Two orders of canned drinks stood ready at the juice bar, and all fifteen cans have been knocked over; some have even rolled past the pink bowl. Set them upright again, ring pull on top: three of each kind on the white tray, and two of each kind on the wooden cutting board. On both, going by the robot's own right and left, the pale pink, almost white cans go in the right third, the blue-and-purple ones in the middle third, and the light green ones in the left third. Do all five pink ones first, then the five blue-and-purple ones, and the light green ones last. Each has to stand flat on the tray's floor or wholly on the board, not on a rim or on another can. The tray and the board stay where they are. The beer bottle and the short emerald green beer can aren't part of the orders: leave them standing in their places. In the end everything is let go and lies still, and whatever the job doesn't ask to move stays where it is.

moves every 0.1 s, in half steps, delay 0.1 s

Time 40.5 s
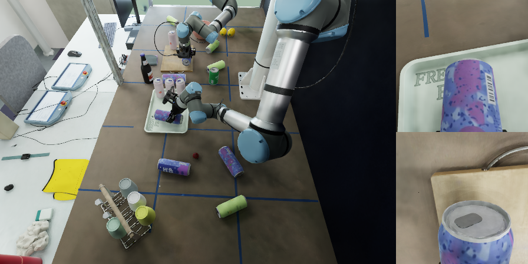C555 R478734588503591541400500507066 L454737443449585514526500597066

R496442498 L500446500
R496462498 L500466500
R496476498 L498480500
R496484498 L498488500
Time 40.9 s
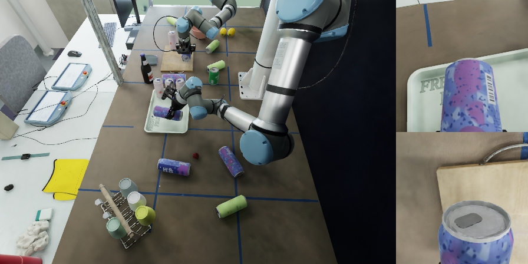C555 R478727588503591541400500507066 L455730443449585514526500597066

R496490498 L498492500
R496496498 L500494500
L500498500
hold
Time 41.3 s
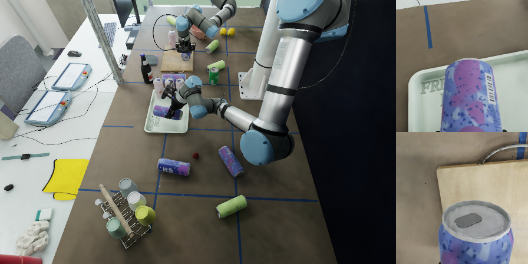C555 R478725588503591541400500507066 L454729443449585514526500597066

hold
R500504500
R502504502
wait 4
R492496505498504500490 L509488511499500494490
R483490510494506501490 L520476522497500490490
R467482515482518502490 L534456537493492467490
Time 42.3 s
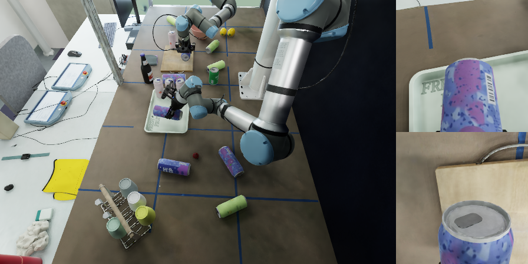C555 R478726588503591541400500508066 L455729443449585513526500597066

R450474523472532505490 L545438550489482447490
R444472526459548508490 L548432558489456431490
R440468524447560513490 L548428562492432420490
R440468524438570520490 L539430567501402426490
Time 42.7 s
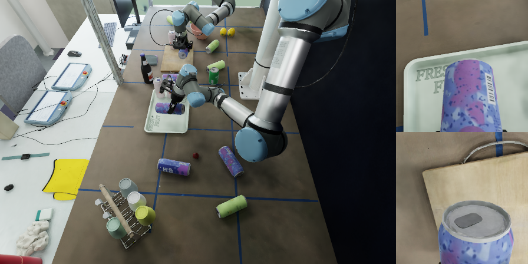C555 R473724590506595531402500519066 L459724449466594507519500598066

R442468522434576527490 L527434570507380433490
R444468522433580535490 L507444572511360451490
R448468519435582538490 L491456571513348465490
R450466519438582544490 L475468569510340479490
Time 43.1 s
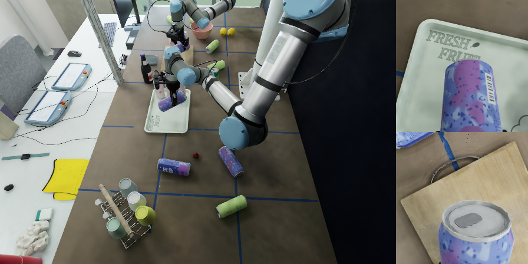C555 R466721593500600504413499549066 L463717457492600499473499596066

R452466519441584550490 L462480564507336487490
R452466519445584556490 L451488557505334493490
R450466519450584559490 L443492552506334495490
R454468519456582563490 L436494542514334495490
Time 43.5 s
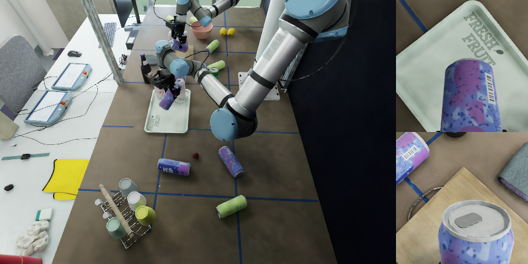C555 R460718595477596484435498576066 L459714464500600500418500557066

R453468517460582566490 L431494537524336496490
R454468519469580569490 L426494527540344500490
R452466519475580571490 L424494520553352505490
R452466523481578572490 L423494510568366517490
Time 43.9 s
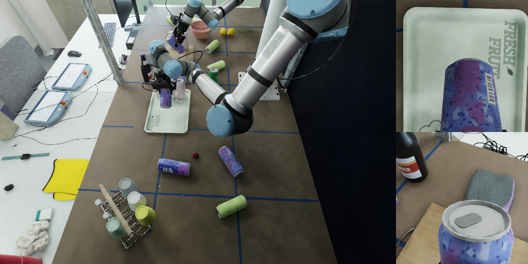C555 R454715598447583483466497594066 L451714469498600508400498494066

R450466525487576572490 L421496498579376528490
R454482525493572569490 L421498492587390546490
R456498522498568566490 L420500486592402557490
R468520517501558556490 L430514487591426565490
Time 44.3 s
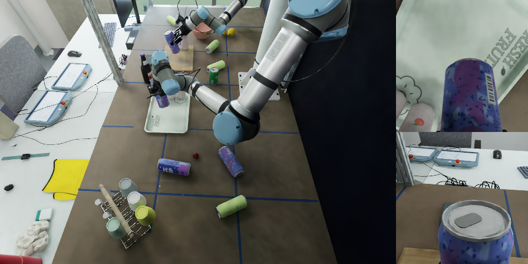C555 R448712601422563500499498600066 L441714470477593529417496445066

R477534510505550550490 L438522486587446570490
R486544505506536536490 L457538488570466561490
R494550501505524526490 L471550489557480553490
R498546498504514516490 L485556491538490536490
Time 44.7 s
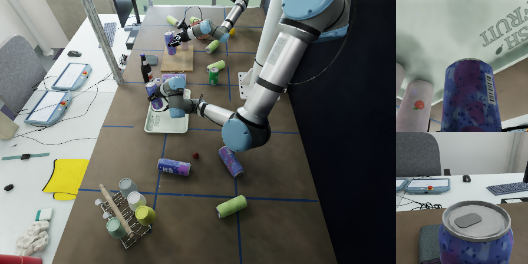C555 R444716604413545520521498598066 L432718469444568547434498425066

R498542496501508508490 L493558495522496522490
R500534496 L498548500513498513490
R500528496 L500540502507500505490
R500518496 L500528502
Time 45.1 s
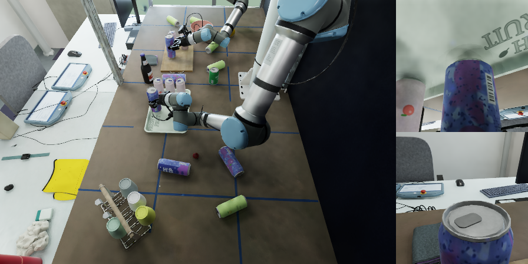C555 R444722604412541524526498597066 L431725468435554553437500422066

R500510496 L500516502
R500504496 L500508502
R498502496 L500504502
R498500496
